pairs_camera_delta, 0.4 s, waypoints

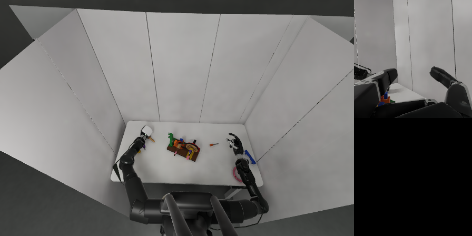R 392 143 1120, -77 -63 6, 54 -60 59, 46, tips -10 116 179, -8 185 179, -9 119 109, -35 125 113, -59 129 105. L -290 170 1388, -37 39 84, 56 -64 54, 30, tips 8 123 181, 8 176 179, 12 121 112, 39 124 115, 64 129 106. Camera 1200, 1 -64 -77

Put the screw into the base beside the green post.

R: position x=+0 y=+0 z=+0 grip=+5 thumb thumb_x=+0 thumb_y=+1 thumb_z=+0 index index_x=+0 index_y=-1 index_z=+0 middle middle_x=+0 middle_y=+0 middle_z=+0 ring ring_x=+0 ring_y=+0 ring_z=+0 | L: position x=-1 y=+0 z=+3 grip=-15 thumb thumb_x=-1 thumb_y=+5 thumb_z=-1 index index_x=-1 index_y=-5 index_z=-1
